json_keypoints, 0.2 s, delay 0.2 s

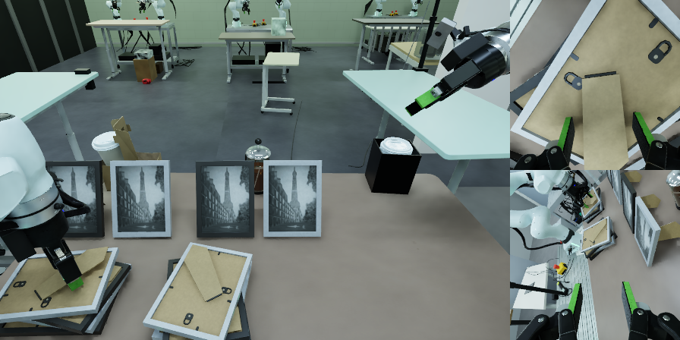R 505 -287 351, -23 84 -49, 76 -15 -63, 51. L 321 425 62, 0 -1 -100, 68 73 0, 72. Camera -68 47 565, 84 0 -54, 0 -100 0
{"right": {"points": [532.6, -387.3, 409.9, 477.5, -281.0, 373.5, 531.5, -292.0, 328.9]}, "left": {"points": [320.5, 425.8, 182.2, 352.4, 458.4, 62.0, 289.6, 390.9, 62.4]}}

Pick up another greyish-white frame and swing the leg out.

{"right": {"points": [532.5, -387.5, 410.1, 477.2, -281.1, 373.9, 531.8, -292.2, 328.8]}, "left": {"points": [321.0, 426.0, 180.4, 339.2, 443.7, 60.3, 303.9, 405.7, 60.6]}}
